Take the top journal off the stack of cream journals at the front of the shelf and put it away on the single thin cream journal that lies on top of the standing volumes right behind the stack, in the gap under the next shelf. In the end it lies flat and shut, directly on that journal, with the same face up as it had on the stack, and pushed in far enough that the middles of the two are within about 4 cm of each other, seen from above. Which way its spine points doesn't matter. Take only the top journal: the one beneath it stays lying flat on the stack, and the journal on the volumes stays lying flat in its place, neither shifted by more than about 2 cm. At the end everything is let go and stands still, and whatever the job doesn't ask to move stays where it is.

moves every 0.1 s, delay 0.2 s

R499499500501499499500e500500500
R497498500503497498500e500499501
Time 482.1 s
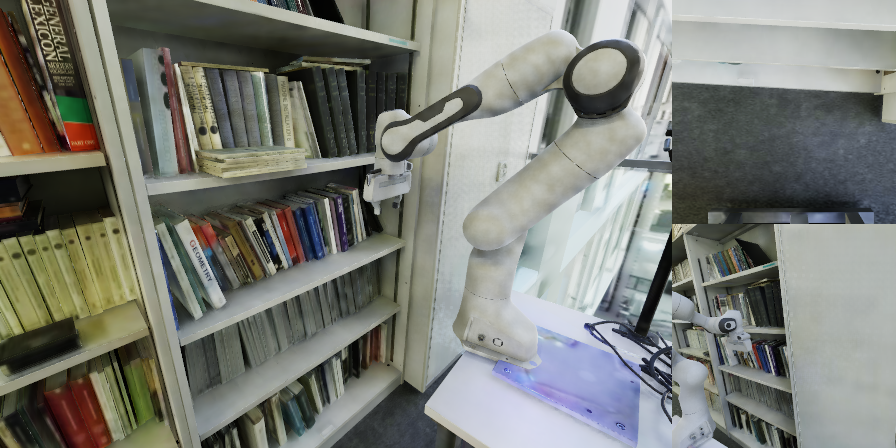C519 R542571482500600498571501571079e624484403

R493495501506493495500e499499503
R489491501511489492500e498498505
R483487501516485489500e497497507
R476483500520481486500e496496509
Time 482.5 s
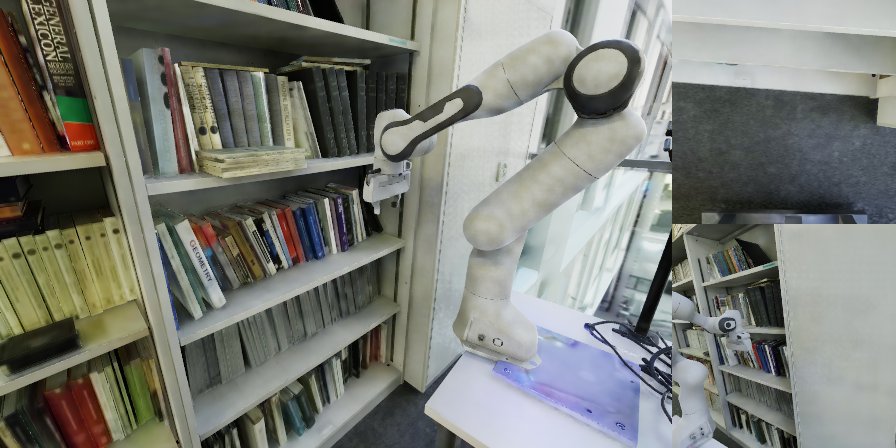C519 R541570483502600501568498573077e624484403

R468478499524479485500e494495511
R460473497527476485500e492494513
R453468494530474486500e490493514
R446462489533472487500e489493514
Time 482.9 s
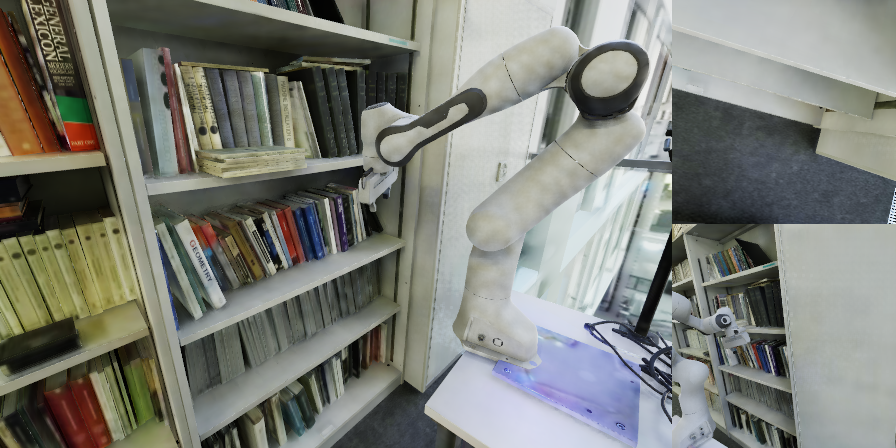C519 R535565483511597524551474582077e624484404

R439457482535471489500e488493514
R433452473537470491500e487493513
R428448462538469494500e486493513
R426445452538469497500e486493512
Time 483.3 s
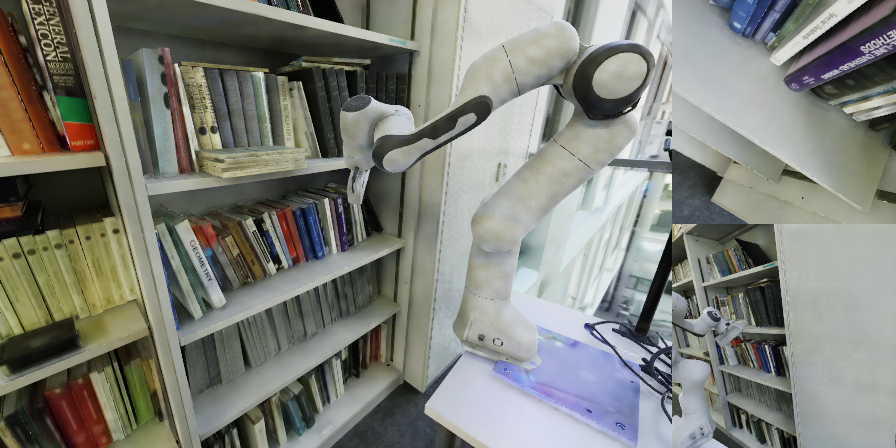C519 R519552479509581558521441578077e623483407

R427443441537469500500e486494511
R431443431535469503500e486494510
R436444423533470505500e487495508
R444447418531471507500e487495507
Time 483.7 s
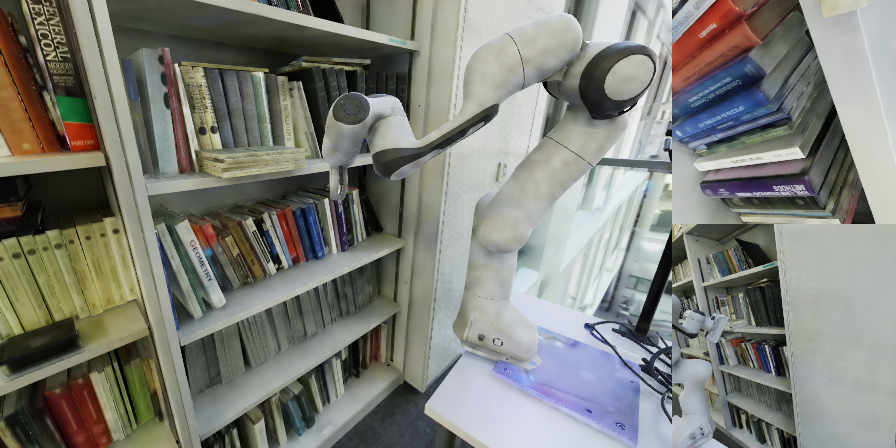C519 R497535463484552584497415552077e622482409

R452450416528473509500e487496506
R460456418524476510500e488496506
R468462424520479509500e488496505
R476469435516483508500e488496504
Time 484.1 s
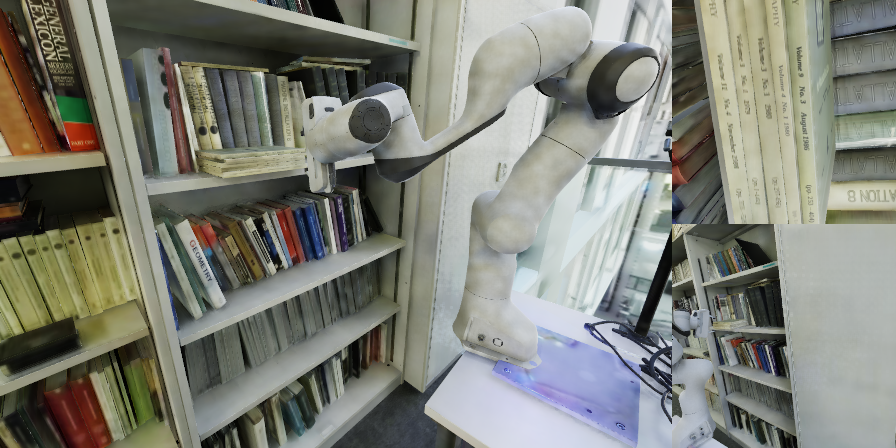C519 R481518438453521585492402520077e621481411

R482477449513487507500e489497504
R487485467509491505500e490497503
R490493483505496503500e491497502
R493498494502499502500
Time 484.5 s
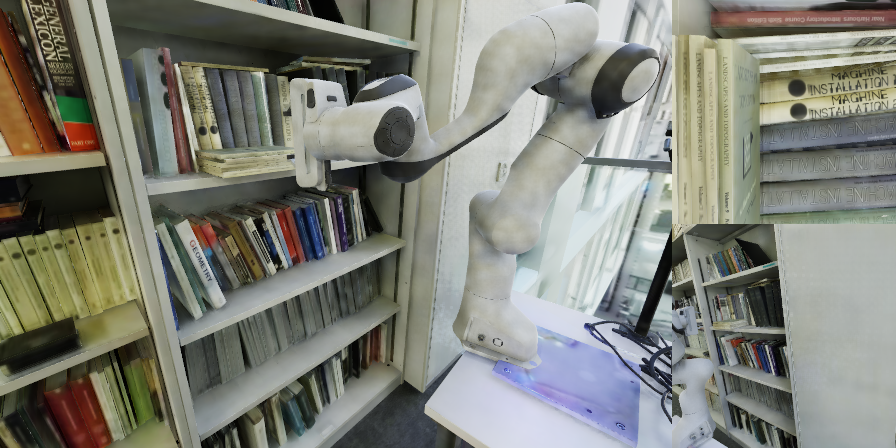C519 R475508417435504576498400503077e620481411

R494500499
R495500500
R495500500
R495500500
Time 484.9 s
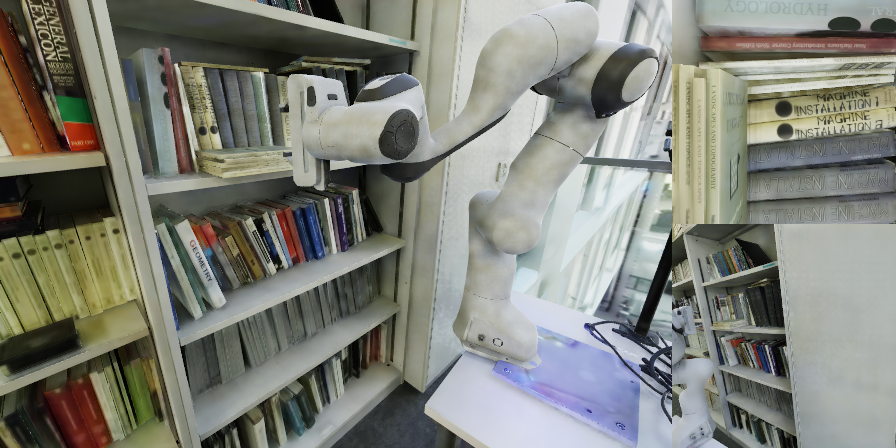C519 R474507415433501574499400501077e619481412

R495500500
R495501500
R495501500
R496501500
R497500500
R497500500
R498500500
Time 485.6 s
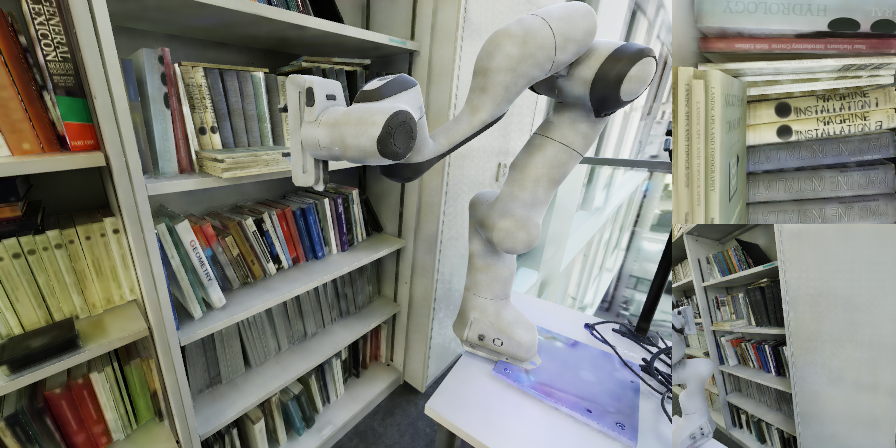C519 R474507415433501575499400500077e619481412

R498500500
R498500500
R498500500
R498500500
R498500499
R498501499
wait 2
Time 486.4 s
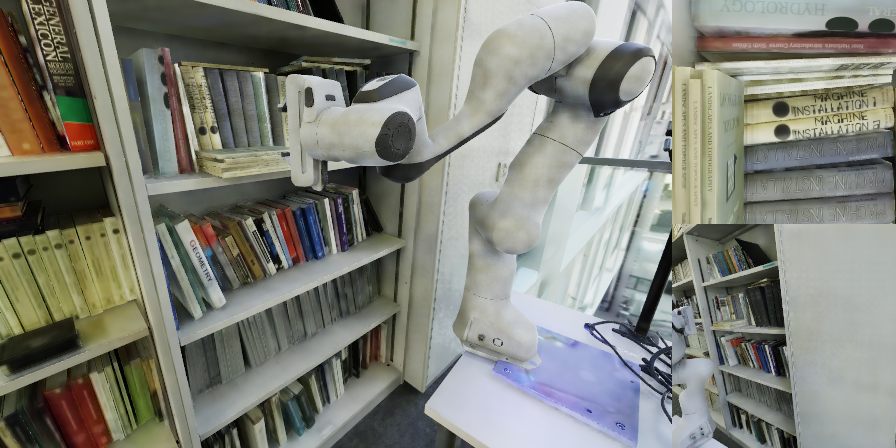C519 R473507415434500575500400500077e618481412

hold
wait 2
R488508500500499499500
R475517499499498499500
R465524499499497499500
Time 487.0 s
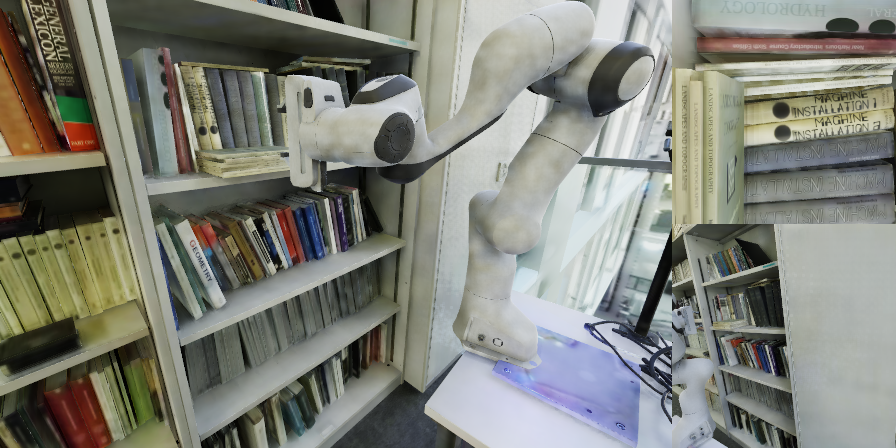C519 R473507414434500575500400500077e617480412

R458528500498498498500
R455528501497499497500
R455527500496500497500
R455526499496500497500
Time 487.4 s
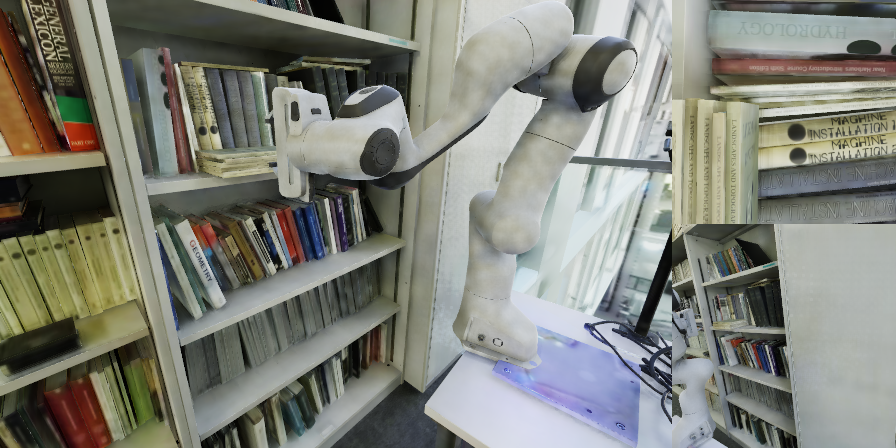C519 R465513414432500573499400500077e609479413

R454524500497500497500
R453524502497500497500
R452523504497500497500
R451523505497500497500
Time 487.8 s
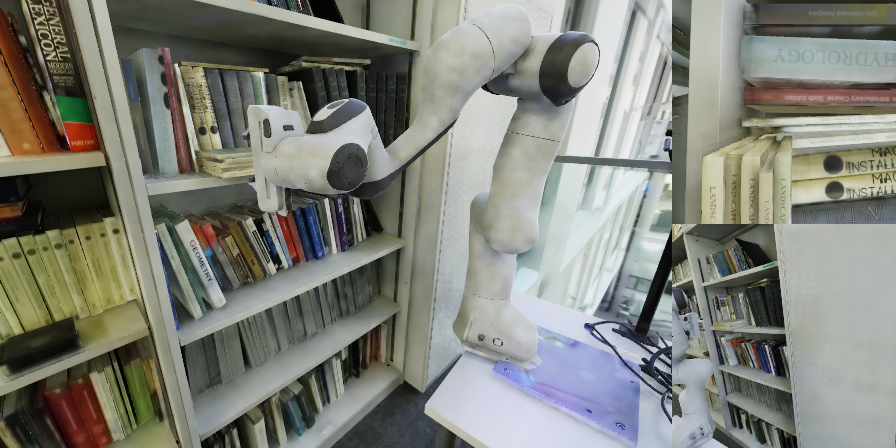C519 R453521414431504573497400503077e594478415

R451521509497501498500
R451519513
R454516516
R464511513
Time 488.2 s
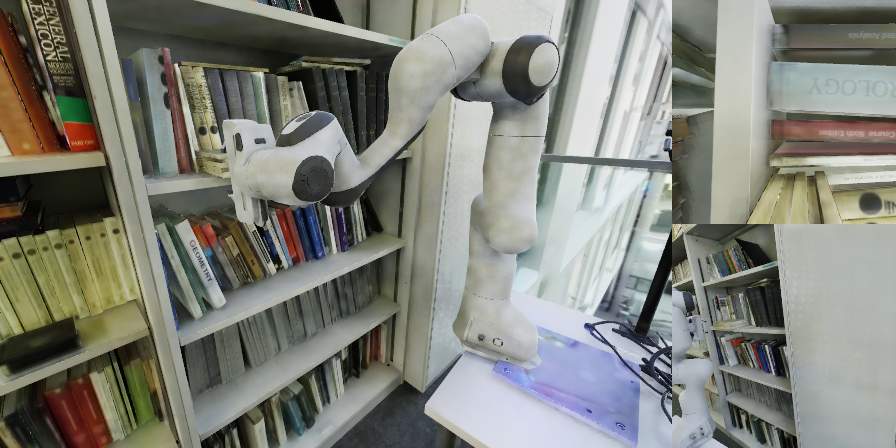C519 R441527416432507573495400505077e580480419

R470506515
R476502515
R480499515
R484498513
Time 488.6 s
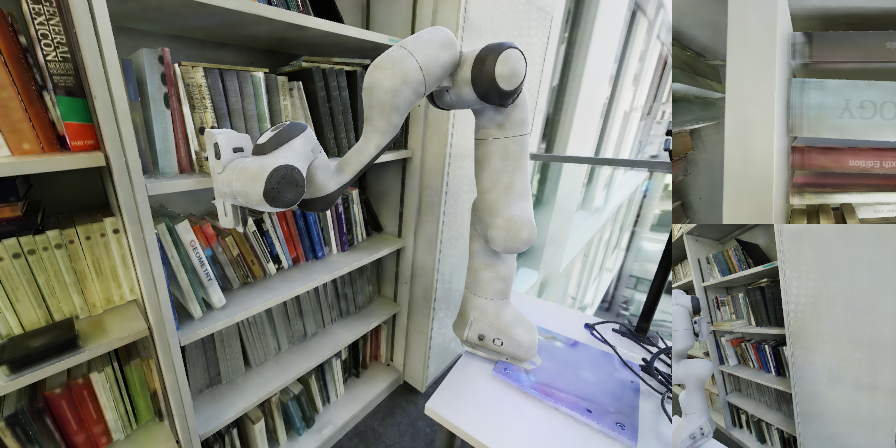C519 R431531420432508573494400506077e570483422

R489499511
R492500510
R497500509
R500500509500497498500
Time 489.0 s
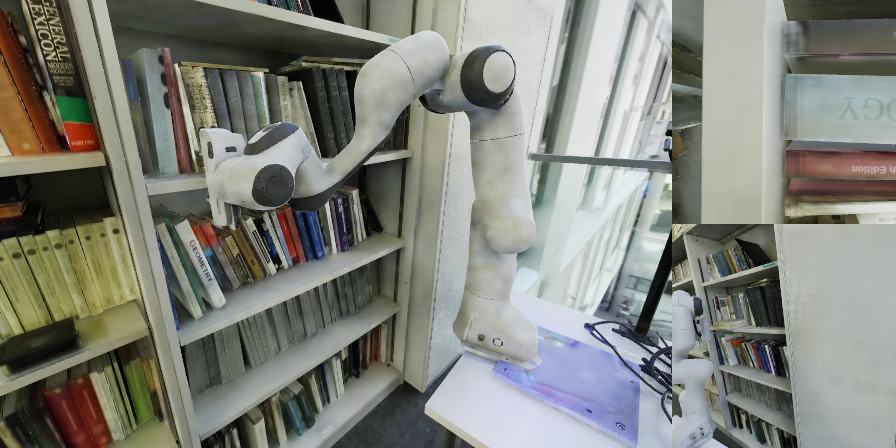C519 R427531424433507574496400506077e567484424

R501500507500497498500
R504500507500497498500
R507499507500497498500
R507499505500497498500
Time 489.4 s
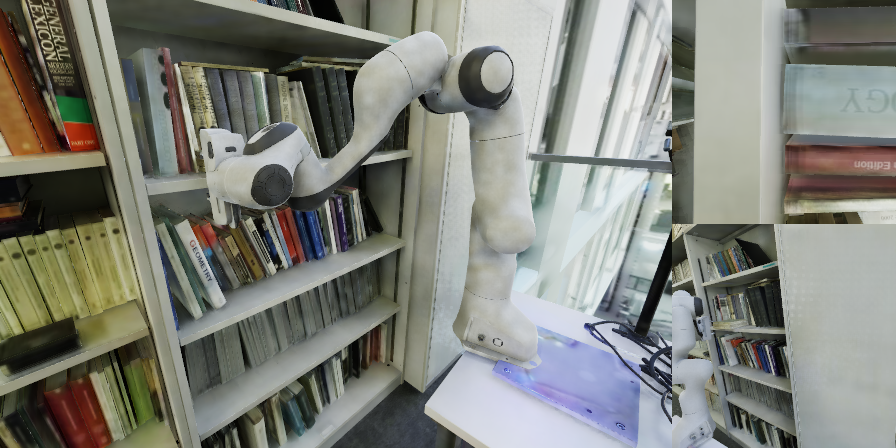C519 R427531426434507574496400506077e566485424

R507499504500497498500
R507499503500497498500
R507499503500497498500
R507499503500497498500
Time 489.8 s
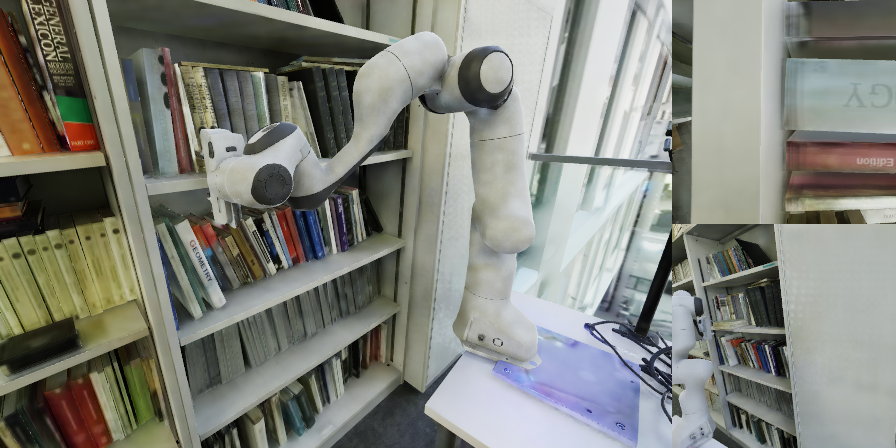C519 R427531427434508574495400506077e566484424

R507498503
R506498502
R504499500
hold
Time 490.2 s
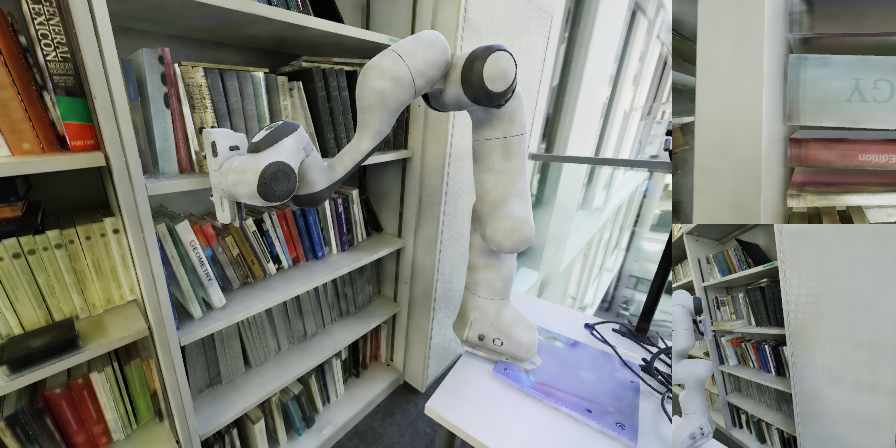C519 R428531428432509573494400506077e568484424

hold
R498501499
R497501499
R497500499
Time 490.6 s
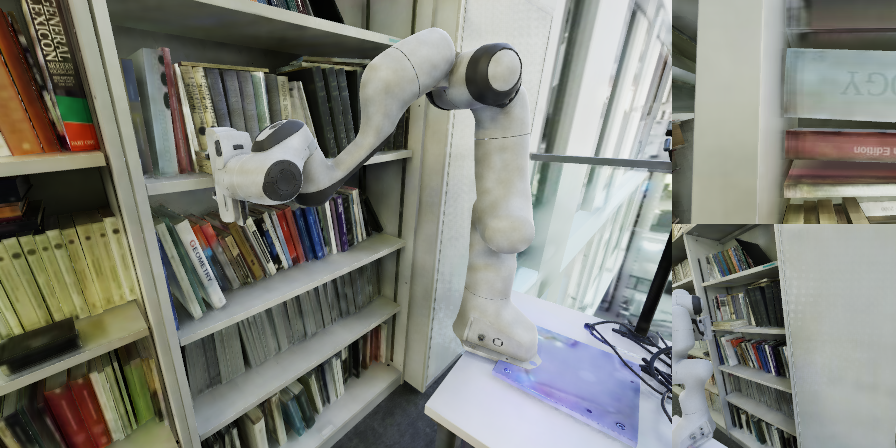C519 R429531428432508572494400506077e570483424

R497500499
R497500499
R497500499
R497500499
R497500499
R497500499
R497500499
R497500499
R497500499
R498501499
R498501499
R498502499
R499502499
R499501499
R503501503
R506501506
R512501509
R517501512
R526501514
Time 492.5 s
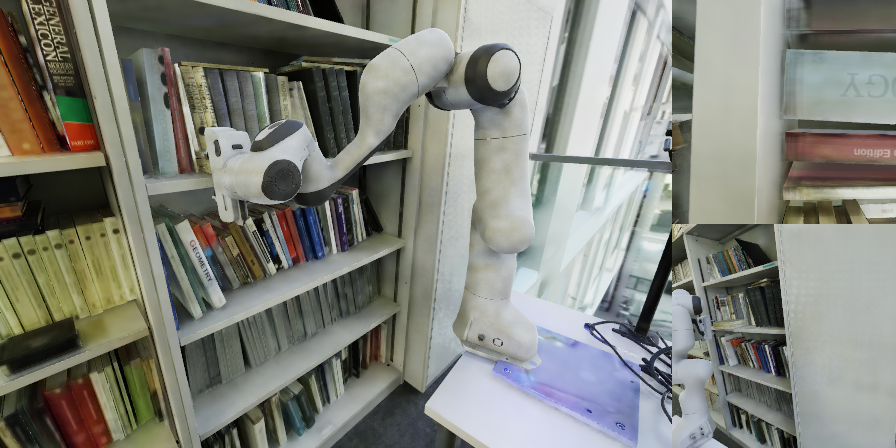C519 R429531428432508573493400506077e570483424

R533501514
R539500512
R543501512
R546502512
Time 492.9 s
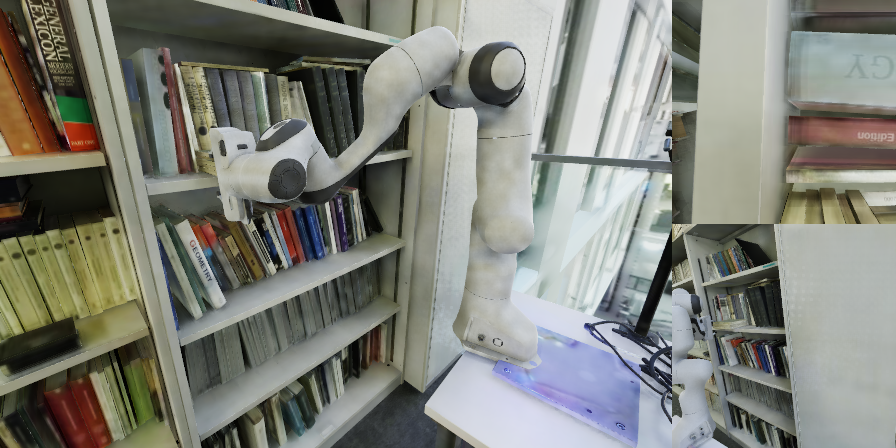C519 R431531430431509572492400505077e573482423

R548502511498502502500
R549503510498502502500
R549504509498502502500
R547504509498502502500
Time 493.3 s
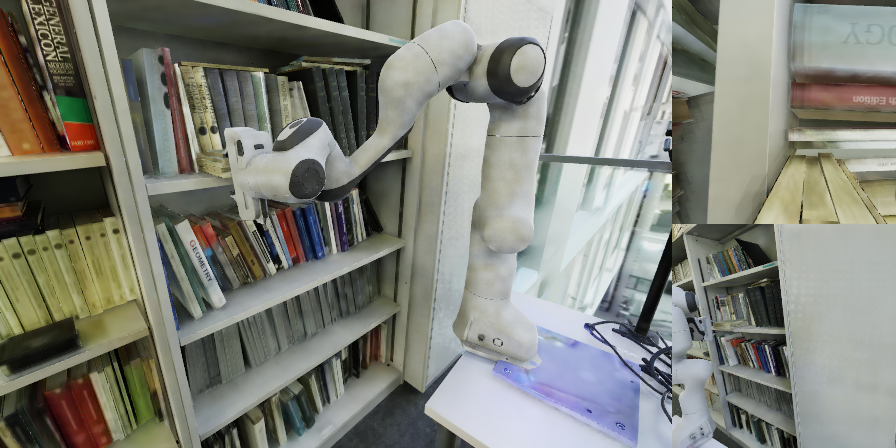C519 R439531431431508572492400504077e580480421

R545503509498502502500
R532503505498502502500
R520503502498503502500
R512496501498499503500
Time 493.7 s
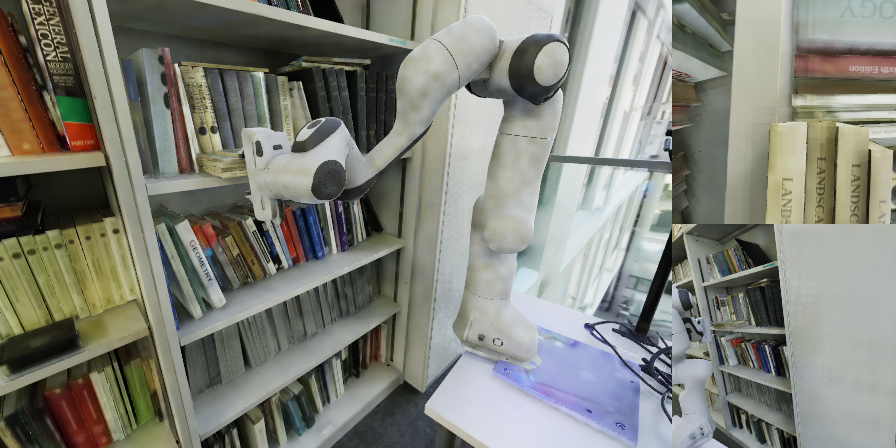C519 R448531430430508571492400504077e588478419

R508489500499496503500
R510480504500491505485
R512472509502488506485
R517475519503488506476
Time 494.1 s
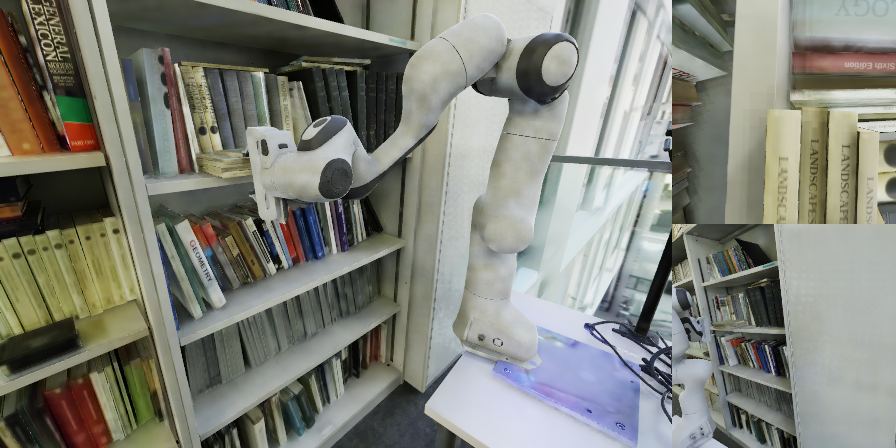C519 R449530429429508570493400504074e592478418

R522484524502490505493
R524492524501492504492
R523497521501494503508
R519500514500496503500
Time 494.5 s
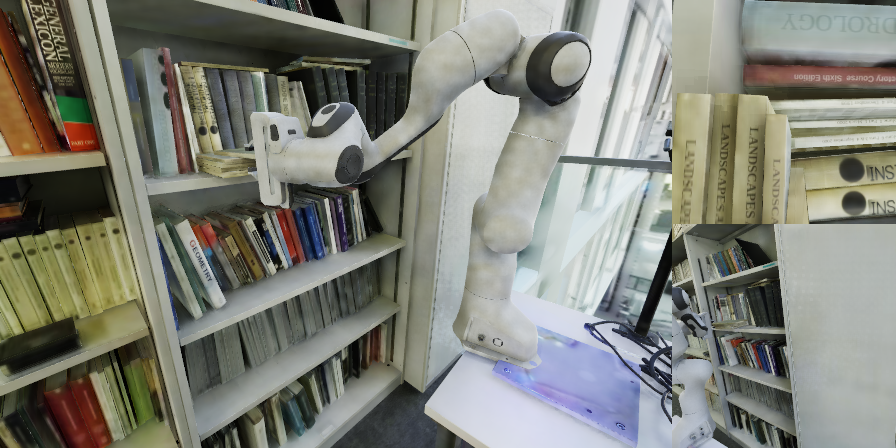C519 R450522433421503561497400500042e597478417

R517501512500497502494
R516502510499497502494
R515502511499498502495
R515502513499498502506
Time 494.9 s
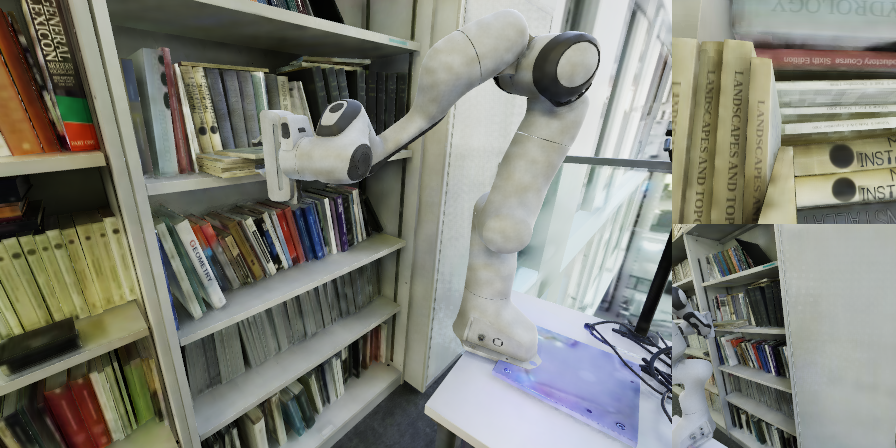C519 R453521437419501558498400499038e601478417

R515502513
R515502513
R514502510
R513502507
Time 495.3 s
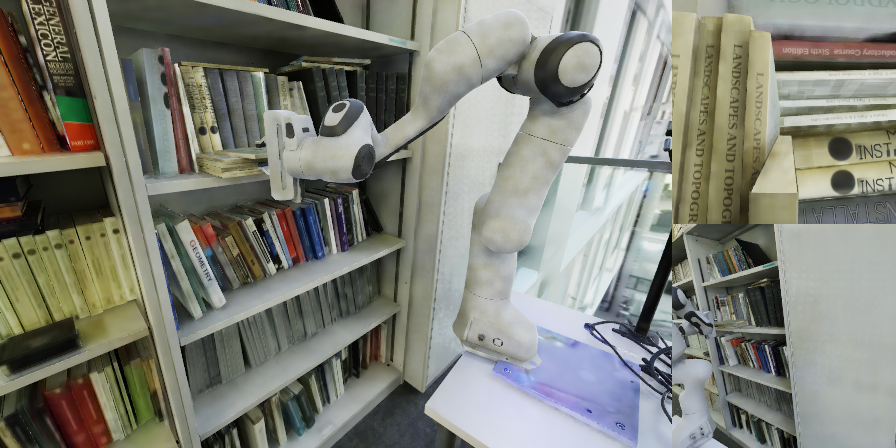C519 R454521439418501557498400499036e603478417

R512502505
R511502504
R510502503
R507501502
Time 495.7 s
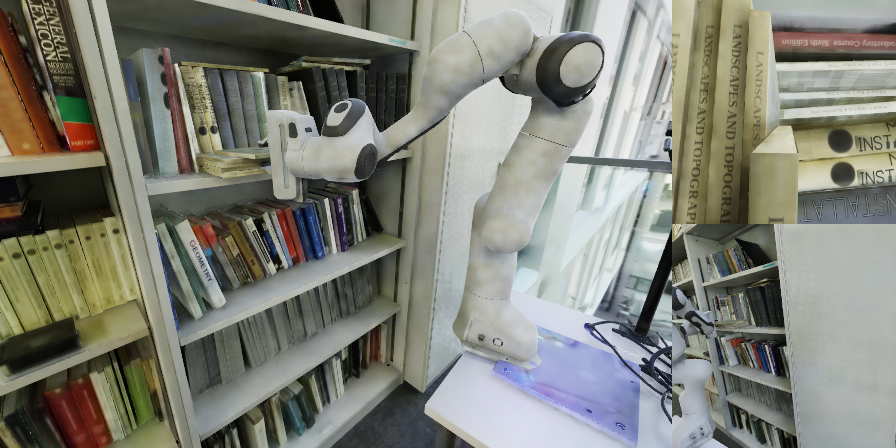C519 R456521441418501557499400499036e604478416

R504500501
hold
hold
hold
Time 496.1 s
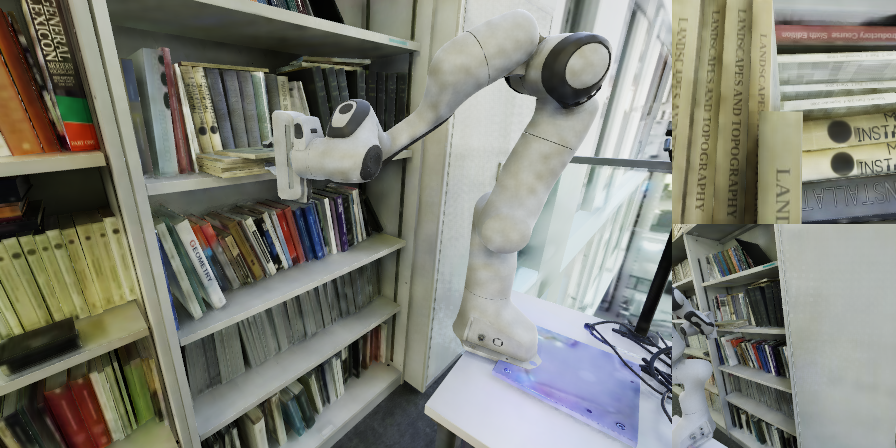C519 R458521441418500557499400500036e606478415

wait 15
R495501495500501500496
R492501491500504500500
R493500492500504501489
R494499494500504501500
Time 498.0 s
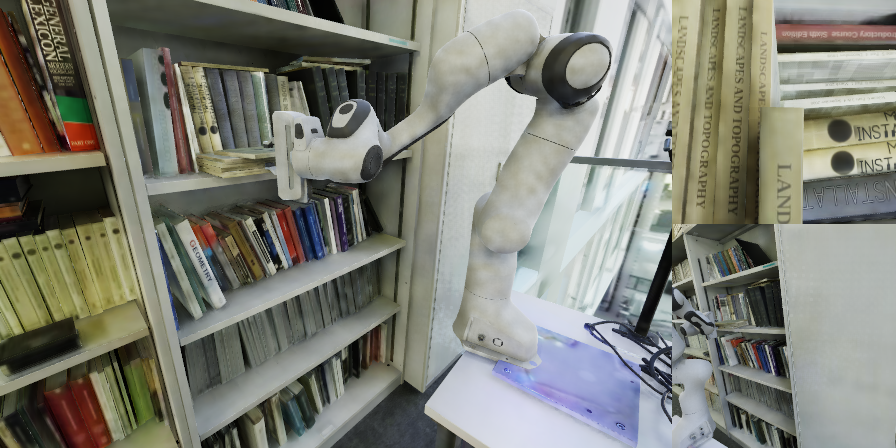C519 R458522441417500556499400500033e606478415

R496498497501503500471
R498498499501503500478
R498501499500503499490
R499501499501503499490
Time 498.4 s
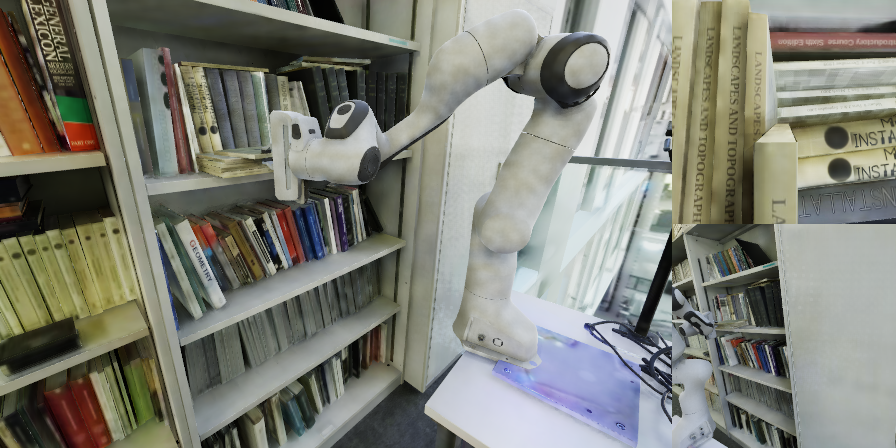C519 R457521440418499557501400500010e605478415

R499501499501503499490
R500493498502503500490
R501485497503504501490
R503467493505504503490
R506450488507505505490
R504438486509505506490
R504430484510505507490
R503429485510505507490
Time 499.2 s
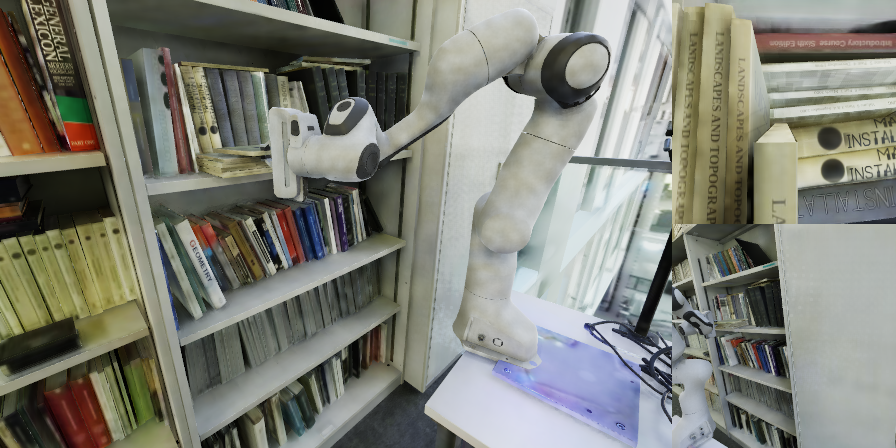C519 R456518439418499558502400500010e606478415

R502432486509505507490
R499434488509505506490
R497435489509506506490
R495436490508506506490
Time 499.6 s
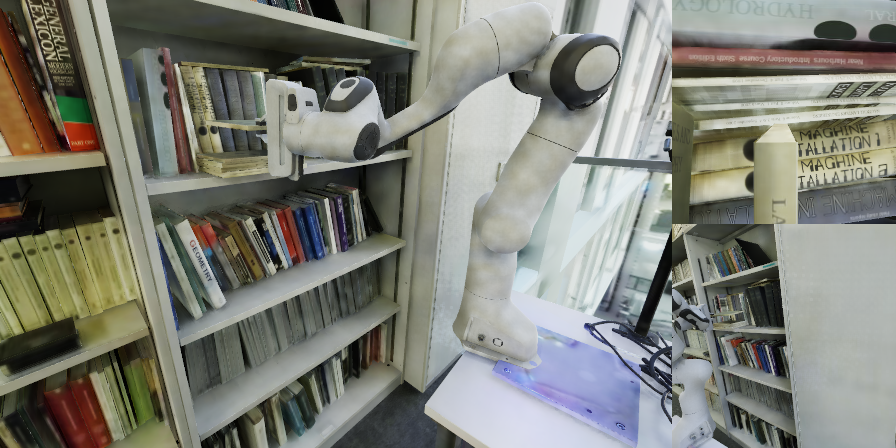C519 R456503435419491558507400494010e608479414

R493436490508506506490
R489430489509506506490
R485423489509506507490
R479425496509506507490
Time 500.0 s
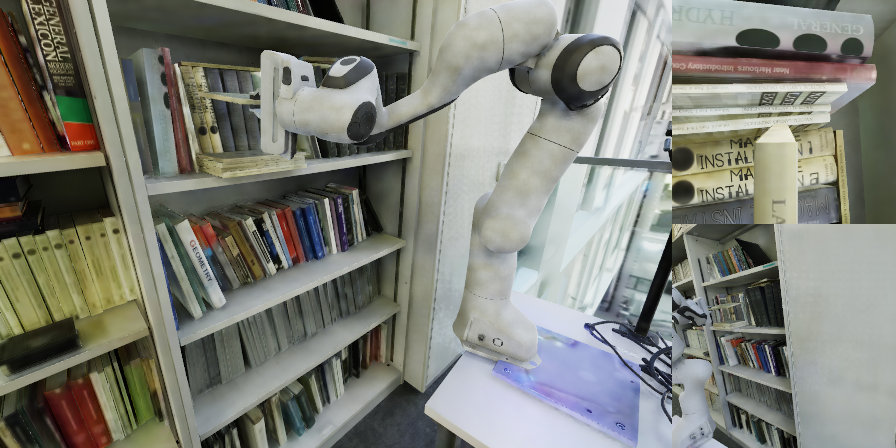C519 R454489433421484559512401489010e608479414

R475430503508506507490
R474447511507505504490
R475462515505505503490
R478472515505504502490
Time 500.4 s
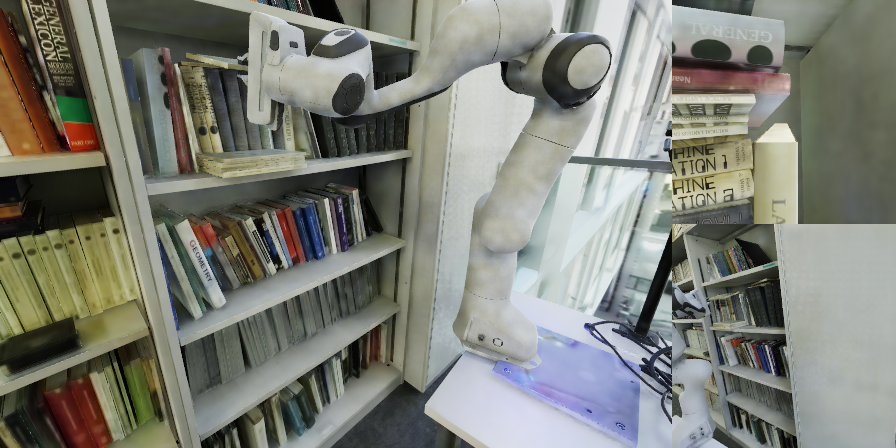C519 R449473432423476559518403483010e604478415

R482477512505503501490
R486478508505503501490
R490478506504502501490
R492478504504502501490
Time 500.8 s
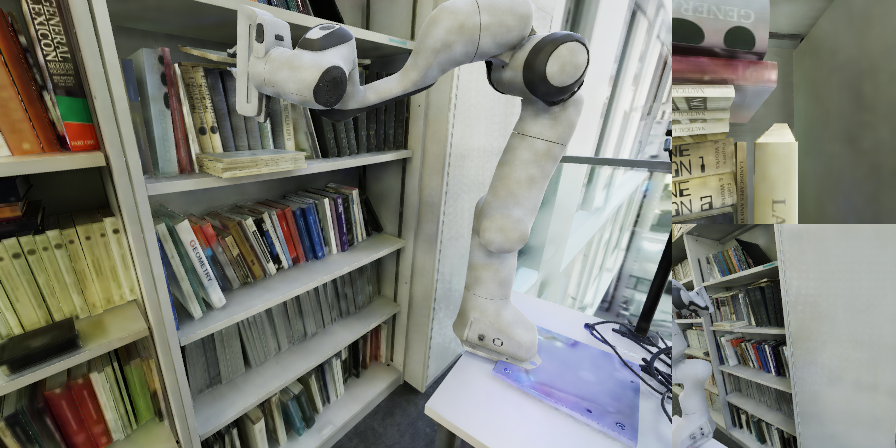C519 R443470438424475560518403483010e597478418

R493479504504502500490
R494480504505502500490
R494480504505501500490
R496480502505501500490
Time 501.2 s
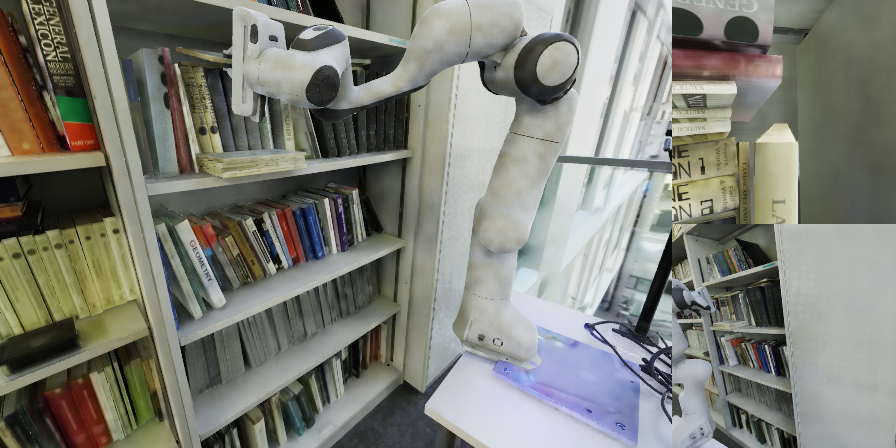C519 R441470440425476561518403483010e594478419

R497479500504501500490
R499479498504501501490
R500479497505501501490
R501479497505501501490
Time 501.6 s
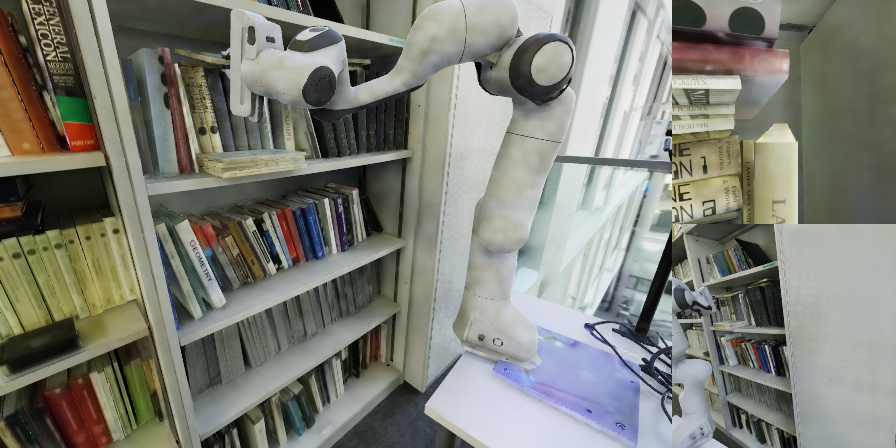C519 R439470442425476561517403483010e593478420

R501479496505501501490
R501480497504501501490
R501480497504501501490
R501480497504501501490
R501480497504501501490
R501480497504501501490
R501482497504501500490
R501487497503501500490
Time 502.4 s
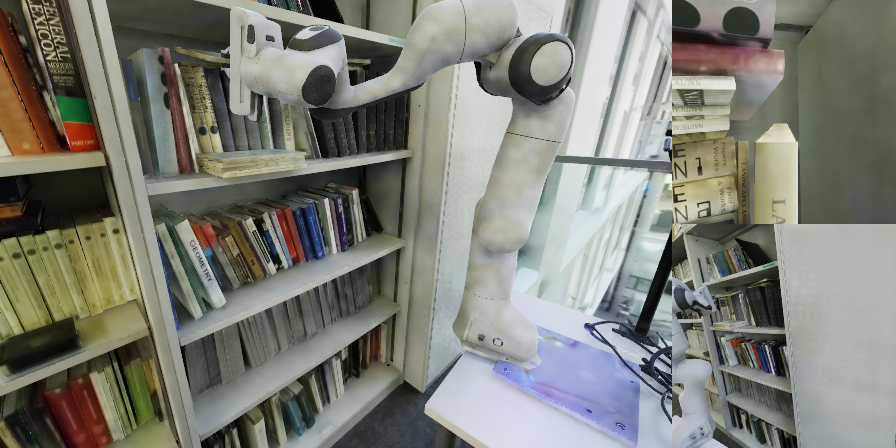C519 R439469442425475561518403482010e593478420

R500494498
R500499498
hold
hold
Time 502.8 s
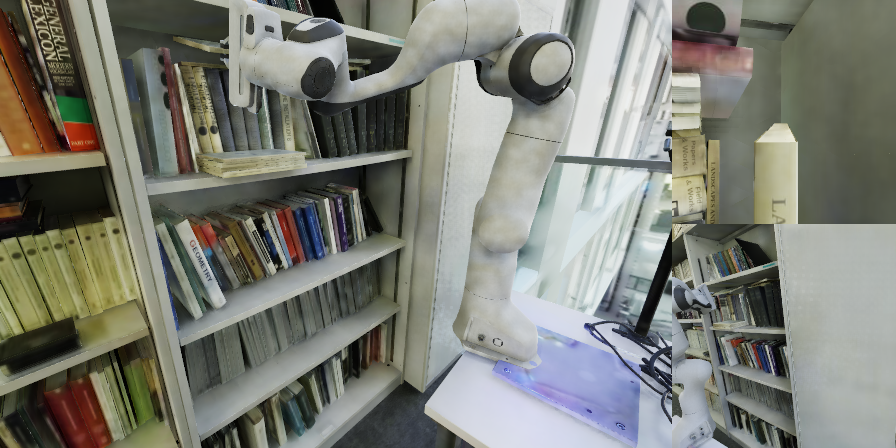C519 R439465441425473561518404480010e593478420

R491502509500499499490
R481503519
R472503530
R466503538
R467503535
R467502532
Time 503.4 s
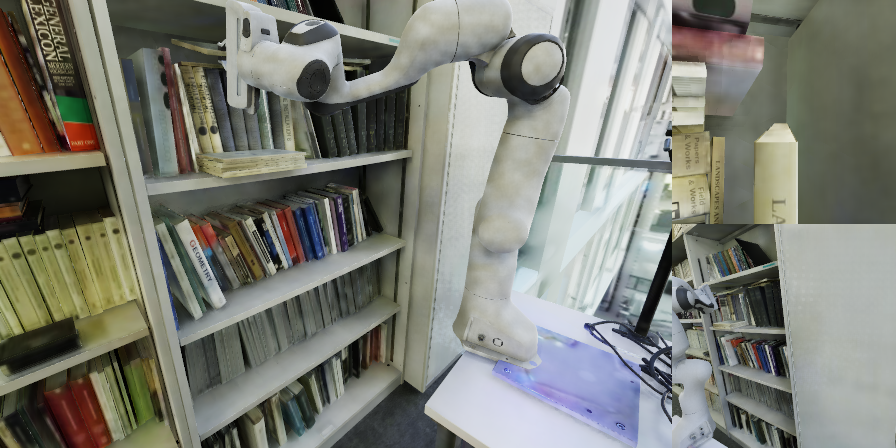C519 R436465446425473561517404479010e589478422

R470500526
R473498521498497501490
R478497516498497501490
R481497513
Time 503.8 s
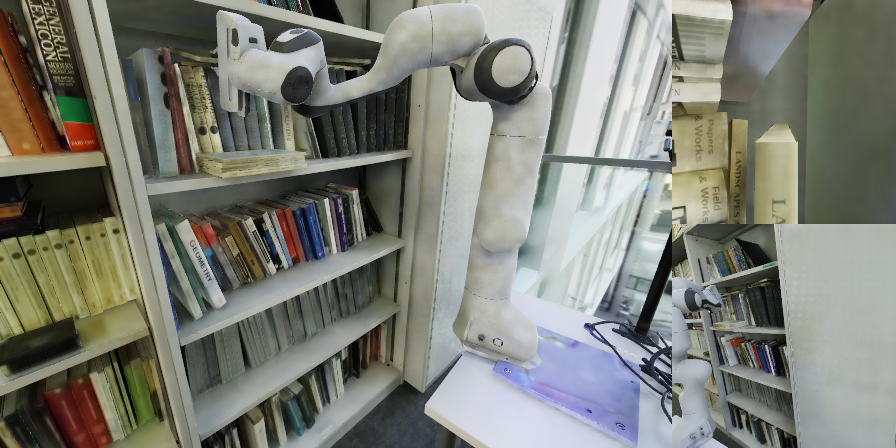C519 R428467457425474561516404478010e581480427

R484497511
R486497508
R488498507
R489498506
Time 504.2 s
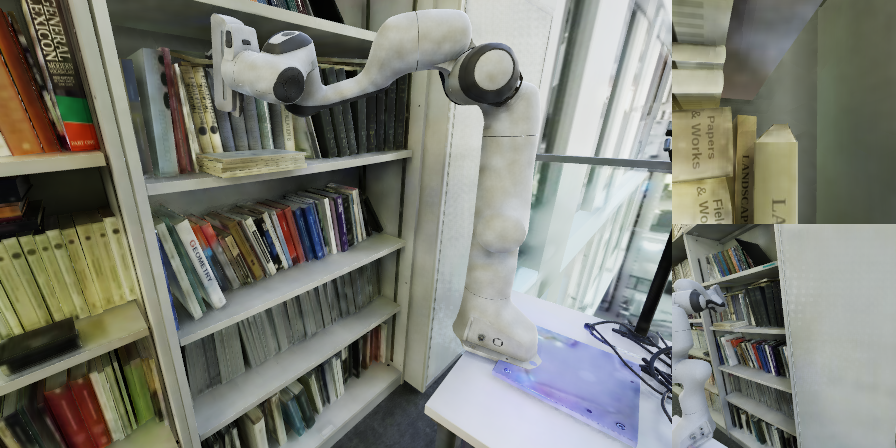C519 R423467462425475561516403479010e576481430

R492498503
R492498503
R492498503
R492499504
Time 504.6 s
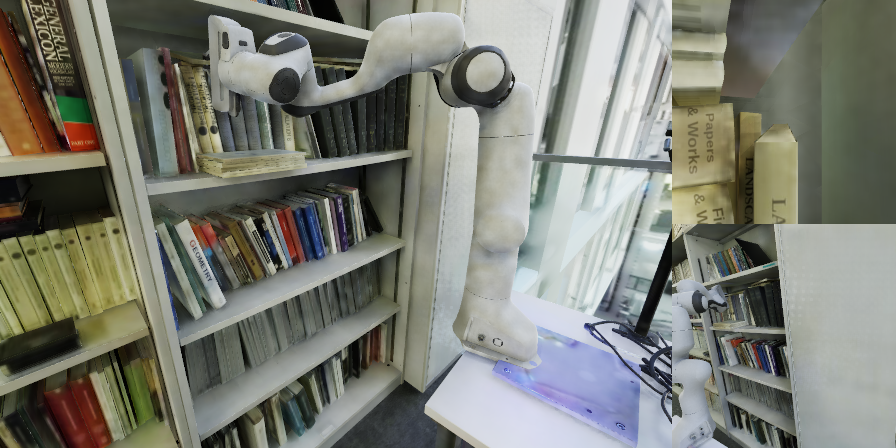C519 R420467464424475560516403480010e573482431

R494499503
R495500501
R496500499
R497500498
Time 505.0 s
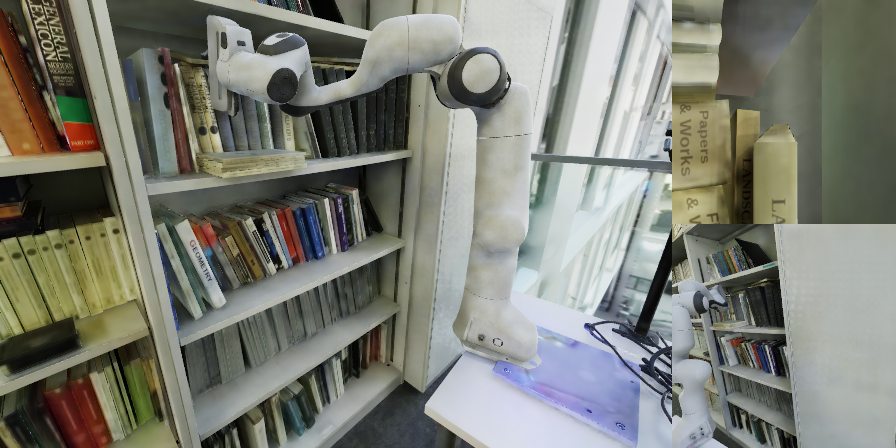C519 R419466465425474560516404480010e572483432

R497500498
R497501498
R497501498
R497501498
R497503498499499500514
R497505498
R497506498
R497512498499499500491
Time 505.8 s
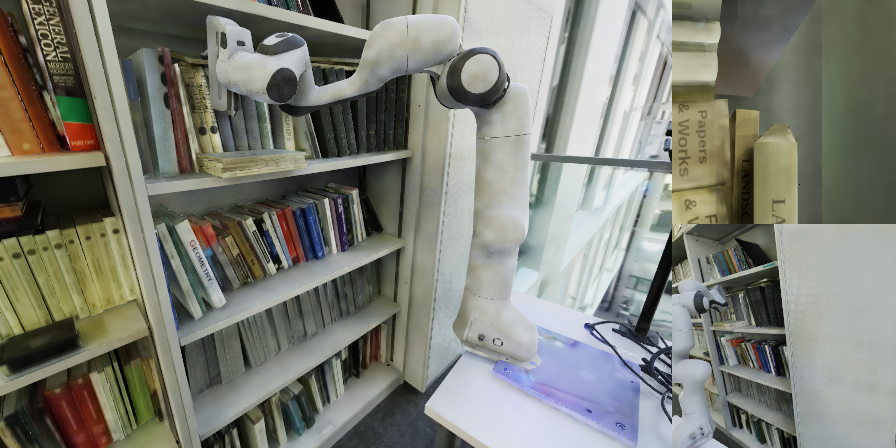C519 R419466465425474560517404479016e571483432

R497518498498499499493
R497519498
R499517498497499500509
R499519498497499500508
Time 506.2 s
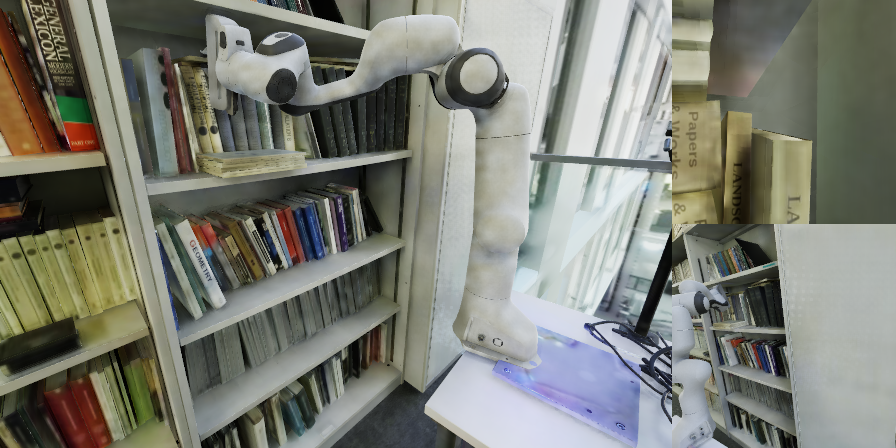C519 R419465466424473560517404477015e571483432

R500521496496499500517
R501523496496500500513
R505525492495500500516
R509526488496500500509
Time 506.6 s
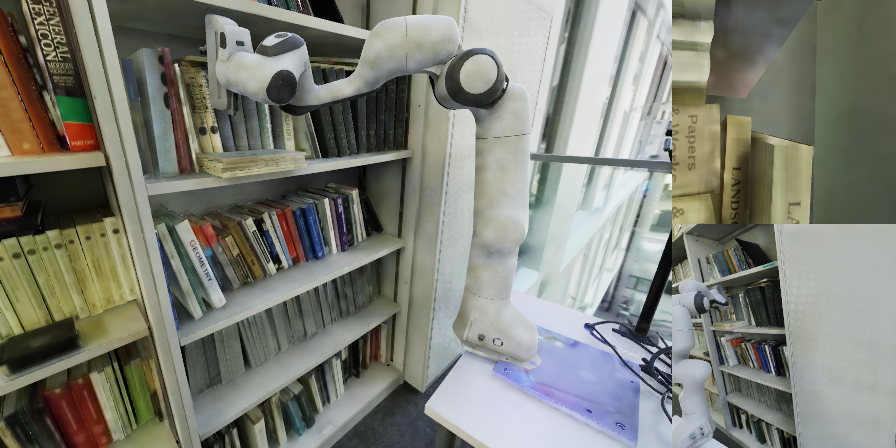C519 R419465465424472559517404476029e571483432

R518525478496500501512
R527524470496500501507
R539522466495503502521
R548521466493507503518
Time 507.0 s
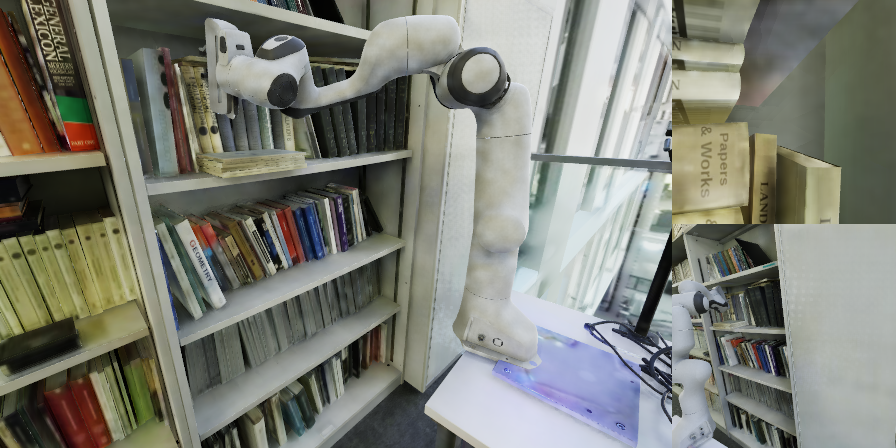C519 R419468463424473559516404477043e573482431

R554522469491510503510
R546523478491509502500
R549525483492508499516
R552525488492509496516
